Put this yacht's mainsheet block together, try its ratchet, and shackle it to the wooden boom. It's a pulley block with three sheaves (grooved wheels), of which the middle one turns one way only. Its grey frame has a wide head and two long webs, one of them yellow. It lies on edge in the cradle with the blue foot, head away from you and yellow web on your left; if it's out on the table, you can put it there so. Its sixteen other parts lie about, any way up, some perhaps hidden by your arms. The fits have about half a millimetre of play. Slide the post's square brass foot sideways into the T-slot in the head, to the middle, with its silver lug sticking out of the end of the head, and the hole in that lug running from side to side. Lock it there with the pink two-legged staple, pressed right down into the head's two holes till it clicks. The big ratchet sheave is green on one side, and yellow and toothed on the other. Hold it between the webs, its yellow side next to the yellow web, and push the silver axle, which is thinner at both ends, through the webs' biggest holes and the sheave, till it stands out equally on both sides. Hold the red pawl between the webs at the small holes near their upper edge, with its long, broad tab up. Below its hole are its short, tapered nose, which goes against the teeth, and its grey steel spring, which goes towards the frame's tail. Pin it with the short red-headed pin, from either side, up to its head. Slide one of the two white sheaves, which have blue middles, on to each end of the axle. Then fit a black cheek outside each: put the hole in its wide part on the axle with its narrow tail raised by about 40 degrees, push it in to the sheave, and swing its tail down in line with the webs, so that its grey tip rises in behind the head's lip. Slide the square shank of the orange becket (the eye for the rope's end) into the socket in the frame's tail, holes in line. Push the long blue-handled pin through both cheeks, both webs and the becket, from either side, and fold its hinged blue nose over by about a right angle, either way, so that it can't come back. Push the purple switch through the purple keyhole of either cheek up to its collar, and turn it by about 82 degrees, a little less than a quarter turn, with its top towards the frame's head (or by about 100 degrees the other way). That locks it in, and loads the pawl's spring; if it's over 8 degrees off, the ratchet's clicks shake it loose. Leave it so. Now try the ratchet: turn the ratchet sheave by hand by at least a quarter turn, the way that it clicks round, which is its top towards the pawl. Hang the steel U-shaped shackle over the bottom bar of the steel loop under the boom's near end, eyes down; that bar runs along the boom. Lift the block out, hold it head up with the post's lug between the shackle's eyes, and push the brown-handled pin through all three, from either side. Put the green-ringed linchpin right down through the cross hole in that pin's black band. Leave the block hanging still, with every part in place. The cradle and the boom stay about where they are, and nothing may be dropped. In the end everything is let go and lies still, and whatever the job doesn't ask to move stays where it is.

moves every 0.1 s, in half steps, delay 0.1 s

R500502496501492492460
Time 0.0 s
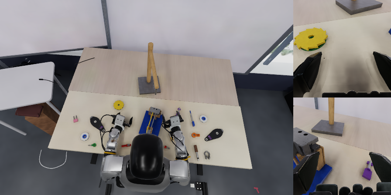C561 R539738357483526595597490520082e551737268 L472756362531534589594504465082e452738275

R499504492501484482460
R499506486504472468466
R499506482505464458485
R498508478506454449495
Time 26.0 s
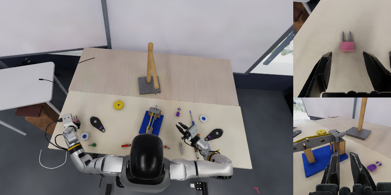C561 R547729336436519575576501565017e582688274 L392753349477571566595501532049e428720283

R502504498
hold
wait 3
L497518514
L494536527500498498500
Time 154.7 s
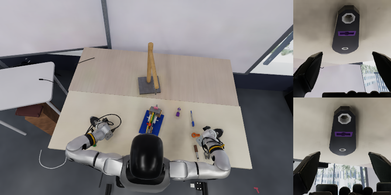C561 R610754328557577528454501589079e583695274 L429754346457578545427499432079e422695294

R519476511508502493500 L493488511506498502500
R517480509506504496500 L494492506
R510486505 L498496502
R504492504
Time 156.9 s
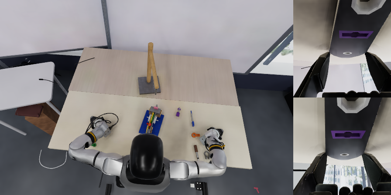C561 R618759331560574531455499589056e582701277 L424759352455575548428501431055e424700296

R494492496 L505494492
R490478495 L509482489
R488456495 L509458489
R490434501 L506434498
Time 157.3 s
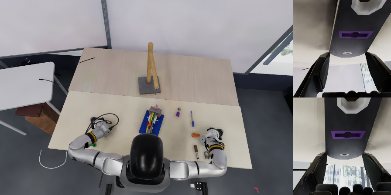C561 R617757330560574530454501589056e582700276 L425758350455576546427499431055e424699296

R490452505 L506444506
R490478505 L509470507506500496490
R496496504 L504488506
R500494502 L499486508
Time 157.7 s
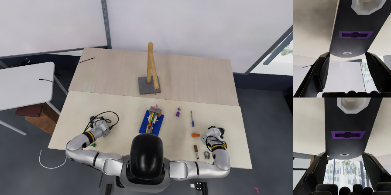C561 R616750330560574530454501589056e582695274 L426752350455577546427499431055e423695295

R502494502 L496488506
R500494504 L496488506
R502494502 L498492504
L500494504
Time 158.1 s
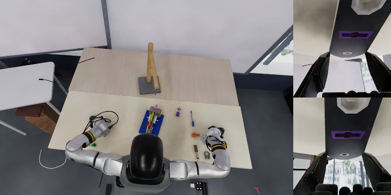C561 R616750330559574531454500589056e582695274 L425751350455576547428500431055e423695295

L500496502
hold
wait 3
R470498504507500514490 L524496502497504486490
R442494508512500527490 L548494502496506472490
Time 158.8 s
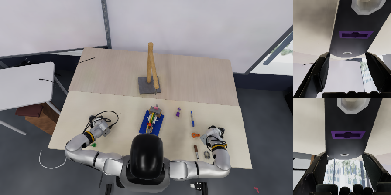C561 R616750330559575531454500589056e582694274 L426751350456577547428501431055e422694294

R397490518520498549490 L585490504492512450490
R366488526527498564490 L609488504491514434490
R352486527527498570490 L625484503489516427490
R352484529527498570490 L629482503488516425490
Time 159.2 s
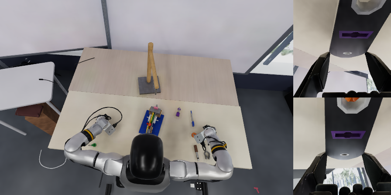C561 R599748332537585538457479588056e582688272 L439749351483587546427520435055e422692295

R358482528527500568490 L627482505488514425490
R362482526527500568490 L629480505488514423490
R357482524527500570490 L629478505488514423490
R353480525527500572490 L627474507490514422490
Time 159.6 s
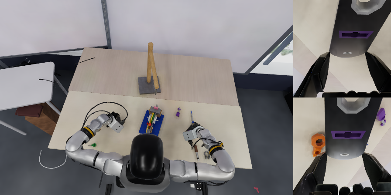C561 R575746336502585552471451582056e582685271 L461746351527588538436546438055e423694297

R351478525527500572490 L625472507490514422490
R351478521527500572490 L623470507490514424490
R357480518527498568490 L615472508491514428490
R363484514523498565490 L609472506491512430490
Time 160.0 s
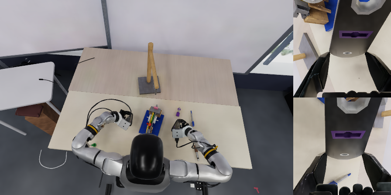C561 R549742341467568566498430571056e582695270 L483743352566569529457566439055e427703301

R390488510518498551490 L589472506494510442490
R412492506513498537490 L573474505497508454490
R440498502507498520490 L550480500498504472490
R454498503505498510490 L540484497499502484490
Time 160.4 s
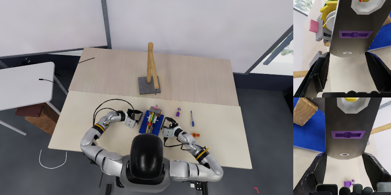C561 R531740344450548572520425563056e580710271 L498740353585547522476574437055e433711305

R474500498 L524488496499502492490
R484500495 L520490495502504494490
R490500495 L514490495502504494490
R490498495 L514492495502504494490
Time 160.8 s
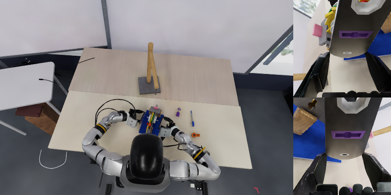C561 R527740345449546573522425562056e578713273 L500740353587544523479575437055e434713306

R490498495 L512492495
R490498495 L510494495
R490498495 L506496498
R494500496 L506496500
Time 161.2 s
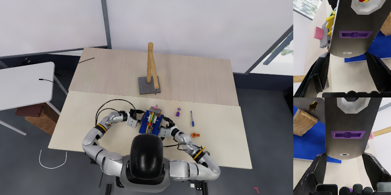C561 R527740345449546573522425562056e578713273 L501739352588543522479575438055e434713306

R496500498 L504496500
hold
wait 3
R492500503500498502490 L506500498
R488500505 L512500497500498500490
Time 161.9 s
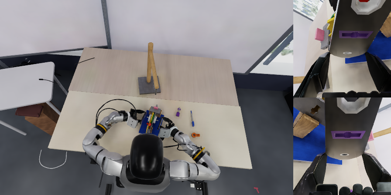C561 R526740344448545573522425562056e578713273 L502738352588542522479576438055e434713306

R488502507 L514500495
R494506506 L510502495
R496506504 L508504495
R498504504 L506504496
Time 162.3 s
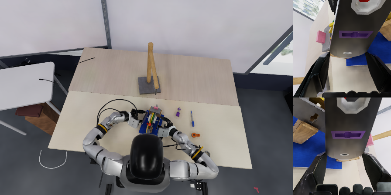C561 R523740345446544572522425562056e577715274 L503738352588541523480576438055e435713306

R496504504 L508504495
R494500504 L508504495
R494502502 L508504495
R494500502 L508504493
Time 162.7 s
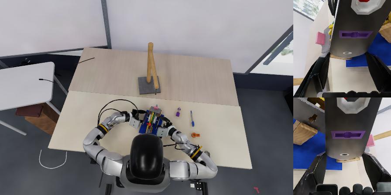C561 R523740346447544572522425562056e577716275 L504738352588542523480575437055e435714307

R492500503 L510502493
R494500502 L508502495
L504502496
L502502496
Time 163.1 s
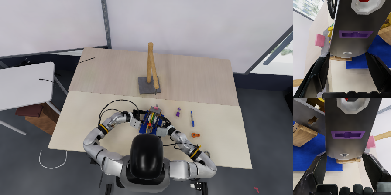C561 R522740346447545572522425562056e576716276 L506738351588542523480575437055e435714307

L502502496
L502502498
hold
hold
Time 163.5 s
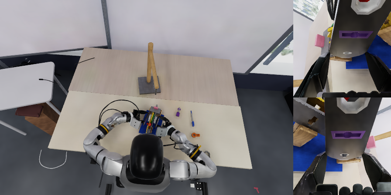C561 R522740346447545572522425562056e576716276 L506738351588542523480576438055e435714307

hold
R496498502 L500502498
R492500503 L502500498
R490500503 L504500498
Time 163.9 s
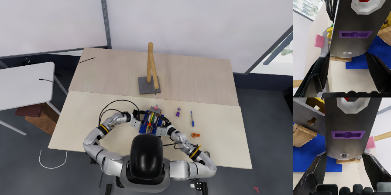C561 R521740346447545572522425562056e576716276 L506738351588542522480576438055e435714307

R492500503 L506500498
R494500502 L508500495
R494498500 L508500495
R496500500 L508500497
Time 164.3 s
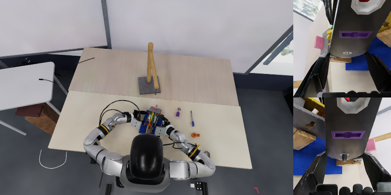C561 R520740347447545572522425563056e575717277 L507738350588542523480576438055e435714307

R496500500 L508500497
L504500498
hold
hold
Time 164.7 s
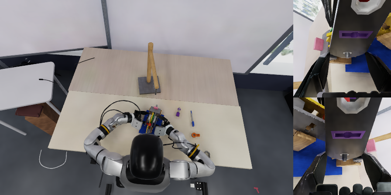C561 R520740347447545572522425562056e575718278 L508738350588542523480576438055e436715307

hold
R500498500506500500490 L500500500506500500490
R502498498512500497490 L498500500510500499490
R502498498516500495490 L498500500514500497490
R502498500518500493490 L498500500518500495490
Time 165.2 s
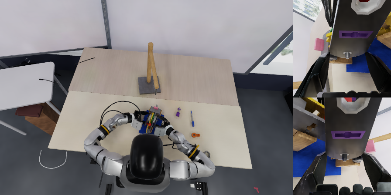C561 R520740347448543574521423560056e575718277 L508738350588540524481578440055e435715306

R500498500518500493490 L498498500518500495490
R500500500516500495490 L498498500516500495490
R500500500520500495490 L500498500518500495490
R500500500522500492490 L500500500522500492490
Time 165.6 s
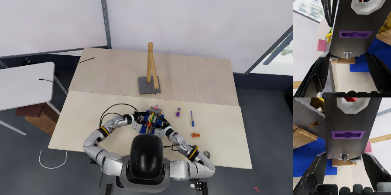C561 R520740347449537578518416552056e575718276 L508738350589535528484584448055e435716305

R500500500527500490490 L498500500527502490490
R500500498529500490490 L498500500531502490490
R500500498522500492490 L498500500522502494490
R500500498510500497490 L500500500510500497490
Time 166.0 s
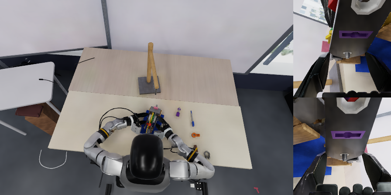C561 R520740347451528583513409538056e575719275 L507738350591525533488592462055e435718303

hold
hold
hold
hold
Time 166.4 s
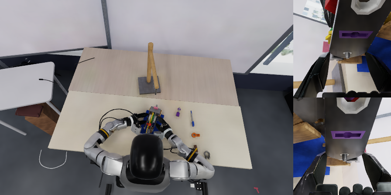C561 R520740347451526583512407536056e574719275 L507738350591524533489593465055e435718303

hold
hold
R500500500514500495490 L498500500514500495490
R500500500527500490490 L498500500525500490490
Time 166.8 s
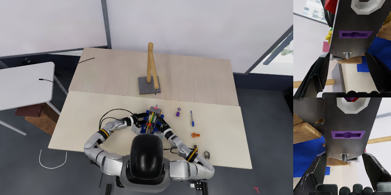C561 R520740347452525584513407535056e574720274 L508738350591523534489593465055e435719302

R500498500537500485490 L498500500535500489490
R500498498537500485490 L498500500537500489490
R500500498533500488490 L498500500533500490490
R502500498527500490490 L500500500529502492490
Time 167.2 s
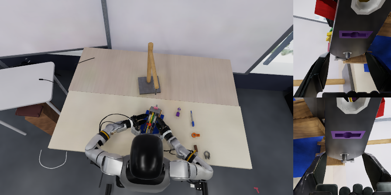C561 R520739347453511588506401516056e573721273 L507738350592510537496599484055e436721301

R502500500521500490490 L500500500522502494490
R502500500516500493490 L500500500516500495490
R500500500508500495490 L500500500508500497490
hold
